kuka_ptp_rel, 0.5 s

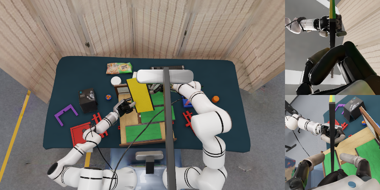R joints 134 -52 -45 -85 25 -28 29, 435 -27 323, -26 78 -57, 81 -15 -57, 30, tips 14 94 121, 4 122 151, -8 77 94, -25 82 77, -43 75 77. L joints -8 -102 -62 -104 -56 13 76, 402 61 252, 31 -73 61, 80 -14 -58, 7, tips 15 98 109, 43 107 137, 34 76 79, 51 74 70, 61 80 51. Camera 15 45 1238, 40 -2 -92, -3 -100 1

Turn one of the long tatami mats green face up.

R: PTP_REL {A1 -0.12, A2 -0.17, A3 0.02, A4 0.07, A5 0.16, A6 0.06, A7 -0.17}
R: GRIP(28.4)
L: PTP_REL {A1 0.10, A2 0.27, A3 -0.03, A4 -0.05, A5 -0.30, A6 -0.27, A7 -0.01}
L: GRIP(0.0)
